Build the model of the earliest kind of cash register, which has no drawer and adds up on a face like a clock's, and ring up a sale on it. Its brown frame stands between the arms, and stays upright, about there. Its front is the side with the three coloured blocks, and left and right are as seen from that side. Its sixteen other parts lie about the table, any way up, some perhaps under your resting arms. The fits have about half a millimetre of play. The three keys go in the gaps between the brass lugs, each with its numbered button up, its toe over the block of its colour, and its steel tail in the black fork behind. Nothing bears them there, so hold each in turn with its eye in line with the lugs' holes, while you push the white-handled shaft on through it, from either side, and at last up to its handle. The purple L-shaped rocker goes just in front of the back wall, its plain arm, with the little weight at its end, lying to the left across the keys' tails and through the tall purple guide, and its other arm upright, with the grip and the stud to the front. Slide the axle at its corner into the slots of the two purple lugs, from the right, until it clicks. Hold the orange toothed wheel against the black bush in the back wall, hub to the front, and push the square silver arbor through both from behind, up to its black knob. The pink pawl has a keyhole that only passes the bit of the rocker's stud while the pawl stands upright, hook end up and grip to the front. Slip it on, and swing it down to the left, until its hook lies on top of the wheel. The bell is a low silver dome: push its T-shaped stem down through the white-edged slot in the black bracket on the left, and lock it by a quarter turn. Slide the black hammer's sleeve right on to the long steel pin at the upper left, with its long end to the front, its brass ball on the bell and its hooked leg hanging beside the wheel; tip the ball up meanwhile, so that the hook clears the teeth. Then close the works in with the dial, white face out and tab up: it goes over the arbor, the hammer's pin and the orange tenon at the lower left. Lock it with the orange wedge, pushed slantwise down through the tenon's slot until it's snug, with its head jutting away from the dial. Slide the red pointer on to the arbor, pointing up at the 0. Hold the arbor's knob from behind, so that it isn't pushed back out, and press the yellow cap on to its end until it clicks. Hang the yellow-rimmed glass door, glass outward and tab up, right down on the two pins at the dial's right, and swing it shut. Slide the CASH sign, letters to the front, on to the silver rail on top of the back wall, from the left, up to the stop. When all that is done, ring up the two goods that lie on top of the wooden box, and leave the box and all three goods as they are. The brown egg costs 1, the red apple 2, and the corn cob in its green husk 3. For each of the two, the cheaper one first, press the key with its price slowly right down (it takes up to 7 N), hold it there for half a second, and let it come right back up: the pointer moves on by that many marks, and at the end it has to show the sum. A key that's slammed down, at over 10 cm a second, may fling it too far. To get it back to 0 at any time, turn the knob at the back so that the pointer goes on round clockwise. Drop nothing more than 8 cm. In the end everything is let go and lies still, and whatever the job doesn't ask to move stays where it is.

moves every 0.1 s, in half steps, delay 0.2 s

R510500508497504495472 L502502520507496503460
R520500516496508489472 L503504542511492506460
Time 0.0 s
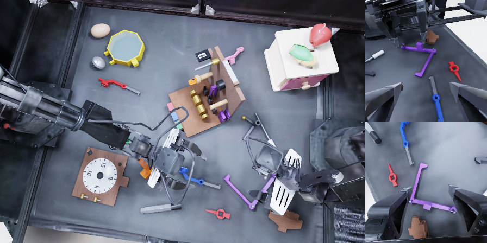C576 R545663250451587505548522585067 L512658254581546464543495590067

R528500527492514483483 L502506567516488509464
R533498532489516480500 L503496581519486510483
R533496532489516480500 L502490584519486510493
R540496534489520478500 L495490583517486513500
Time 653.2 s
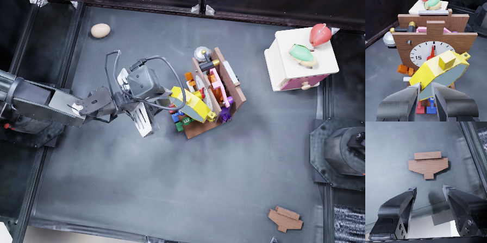C576 R566671211520579558593502464048 L495638301575557534460498592012

L484580463492504518490
L484580465492504518490
L482582465492504518490
L484582463492504518490
L482582465492504518490
L500500500500500500490
hold
L499506496
L499508496498500502490
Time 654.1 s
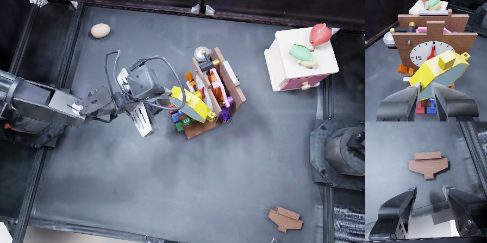C576 R566670211520579557593503464048 L495637301575557534460498592011

L503502487
L507494484
L507494486
L508494488
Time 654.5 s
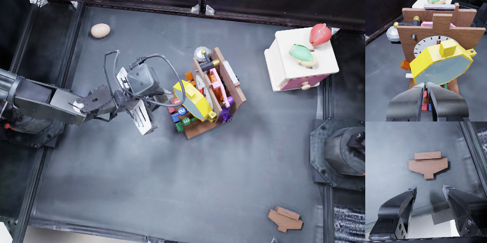C576 R566670211520579557593503464048 L494640302573559535458499591000

L506494489
L505492495
L505492497
L506492499
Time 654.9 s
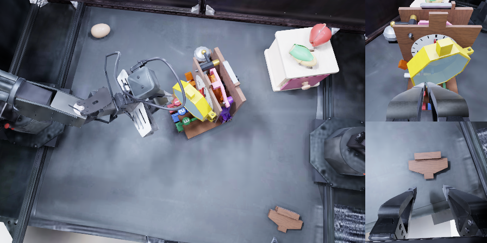C576 R566670211520579557593503464048 L494640301573559534459498591000

L502494500
hold
hold
hold
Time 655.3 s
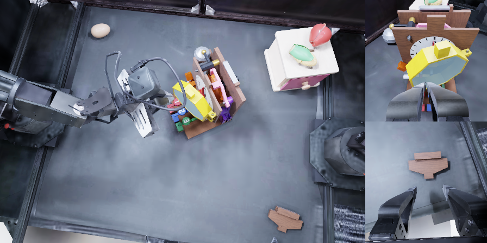C576 R566670211520579557593503464048 L494639300573559534460498591000

L495502503504506489500
L487502507508512480500
L477508509511518477500
L474508512513520477500
L473510518515518476500
L474510522516518478500
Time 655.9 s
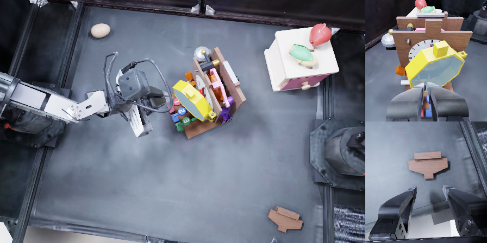C576 R566670211520579557593503464048 L494639300583548530466501594000

L478510523514520481500
L482512522511522483500
L486514528509522484500
L486514530509522484500
